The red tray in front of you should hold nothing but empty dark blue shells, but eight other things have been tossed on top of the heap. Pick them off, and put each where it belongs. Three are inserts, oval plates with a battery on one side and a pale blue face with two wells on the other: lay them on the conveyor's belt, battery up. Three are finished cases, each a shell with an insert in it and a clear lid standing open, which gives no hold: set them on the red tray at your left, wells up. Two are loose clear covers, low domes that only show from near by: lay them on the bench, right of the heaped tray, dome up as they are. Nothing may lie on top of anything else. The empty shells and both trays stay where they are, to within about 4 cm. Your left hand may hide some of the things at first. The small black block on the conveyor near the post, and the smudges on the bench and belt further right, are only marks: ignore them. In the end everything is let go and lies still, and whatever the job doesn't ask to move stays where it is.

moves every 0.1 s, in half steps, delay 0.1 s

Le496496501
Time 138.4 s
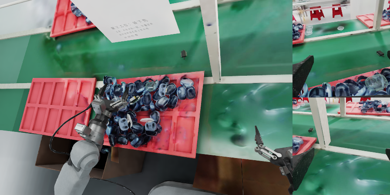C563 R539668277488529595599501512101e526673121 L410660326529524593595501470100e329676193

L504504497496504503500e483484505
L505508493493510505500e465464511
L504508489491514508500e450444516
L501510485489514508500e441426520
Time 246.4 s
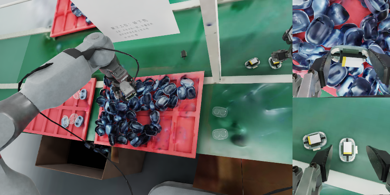C563 R564697342493589546599501512053e548579234 L414683315489597481427479435054e378568264

L470496512509496504490
L454494515514496507490
L441490520516496509490
L435490521518496509490
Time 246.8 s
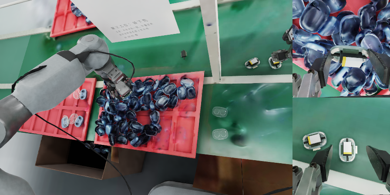C563 R564697342493589546599501512053e548579234 L408682318486598488429482432054e375565262

L436492525516496507490
L438492526514496507490
L442496538513496506490
L445498543511496506490
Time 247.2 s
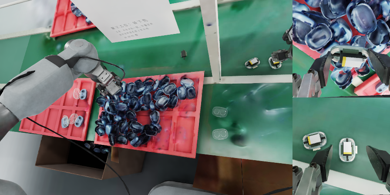C563 R564697342493589546599501512053e548579234 L396680324481598499432487428054e371561258

L445500550509496506490
L449500551509496504490
L449502551509496504490
L449502553509496504490
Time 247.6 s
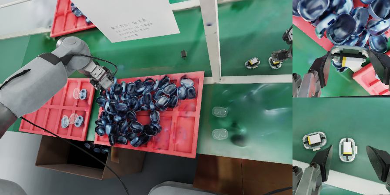C563 R564697342493589546599501512053e548579234 L385680334478597506434490426054e369563259

L456508556511496504490
L459512561511496506490
L465516562511498506490
L472516565511498506490
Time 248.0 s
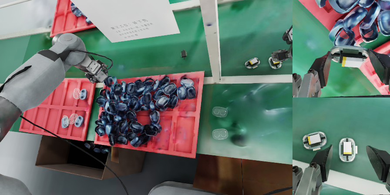C563 R564697342493589546599501512053e548579234 L377681346475596513436494423054e369567262

L475518562509496506490
L476518564511498506490
L476522566511498506490
L476524564511496506490
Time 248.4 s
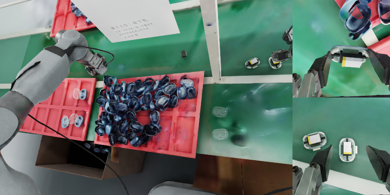C563 R564697342493589546599501512053e548579234 L372685359472594520438497422054e372574266

L482530563512496508490
L485534558512498508490
L493542556513498506490
L492544554513496506490
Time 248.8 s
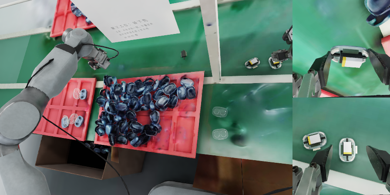C563 R564697342493589546599501512053e548579234 L369691371467591527440502420054e377584271

L492548551512498508490
L494548552512498508490
L494552544509498506490
L495548536507498505490
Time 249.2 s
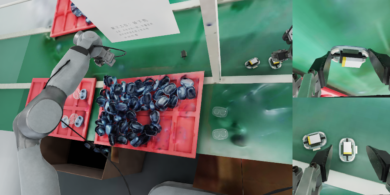C563 R564697342493589546599501512053e548579234 L368701381463587533442506419054e382596275

L496532521
L498526513
L500526512
L502528508
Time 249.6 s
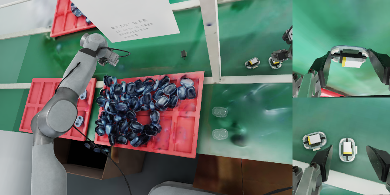C563 R564697342493589546599501512053e548579234 L366707385461585535442507419054e385607277

L503524506e498530500
L503518506e496522501
L507518503
L498516500
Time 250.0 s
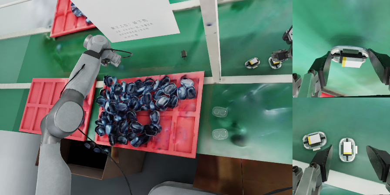C563 R564697342493589546599501512053e548579234 L367712386461585535442507419054e386613277

L502516502
L504510501
L506508501
L506508501
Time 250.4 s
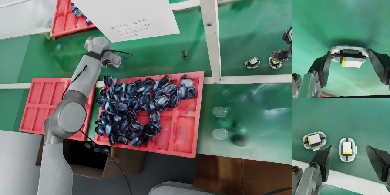C563 R564697342493589546599501512053e548579234 L366714386461585535442507419054e386616277

L507504503502502500517
L509502502502502500517
L504502499500500500513
L498500500500500500505
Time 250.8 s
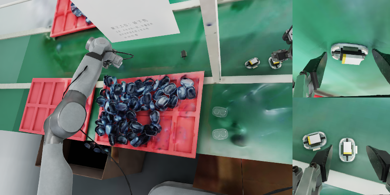C563 R564697342493589546599501512053e548579234 L367715386462585536442508419067e386616277

hold
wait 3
L500490498
L500478498
L499452496
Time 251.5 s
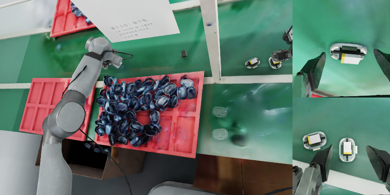C563 R564697342493589546599501512053e548579234 L367714386462585535442508419069e385614277

L499432494
L496424493
L496426493
L498448492
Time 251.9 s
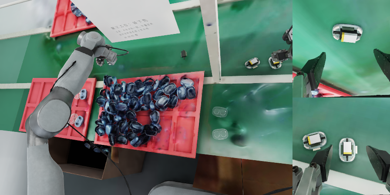C563 R564697342493589546599501512053e548579234 L367701385462585536442508419069e382602276

L499466496
L497486496
L495496497
L496498499
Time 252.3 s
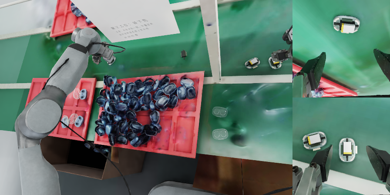C563 R564697342493589546599501512053e548579234 L367695384462585536442508419069e381596275

hold
hold
hold
hold
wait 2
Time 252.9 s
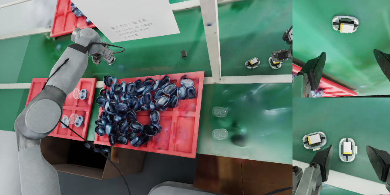C563 R564697342493589546599501512053e548579234 L367695384462585536442508419069e381596275

hold
hold
hold
hold
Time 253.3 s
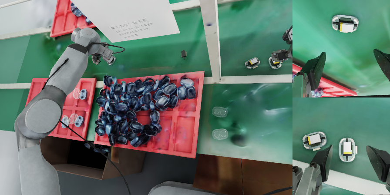C563 R564697342493589546599501512053e548579234 L366695384462585536442508419069e381596275

hold
hold
hold
hold
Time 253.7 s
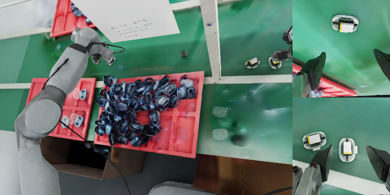C563 R564697342493589546599501512053e548579234 L366695384462585536442508419069e381596275

hold
hold
hold
hold
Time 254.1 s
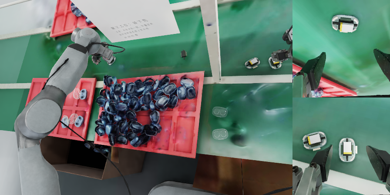C563 R564697342493589546599501512053e548579234 L366695384462585536442508419069e381596275

done
